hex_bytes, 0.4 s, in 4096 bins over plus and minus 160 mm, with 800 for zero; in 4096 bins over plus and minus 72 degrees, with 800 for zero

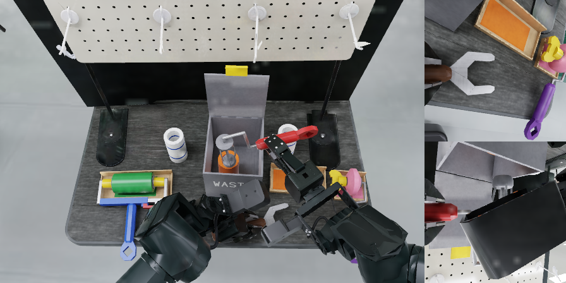R 91 647 380, -53 -3 85, -9 -99 -9, 22. L 50 831 275, 57 80 16, 26 0 -97, 22. Camera 865, -5 85 52, 100 5 0

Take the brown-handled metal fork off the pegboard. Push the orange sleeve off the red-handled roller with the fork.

7FB8047FF800800800FFF7C58018467FE800800FFF
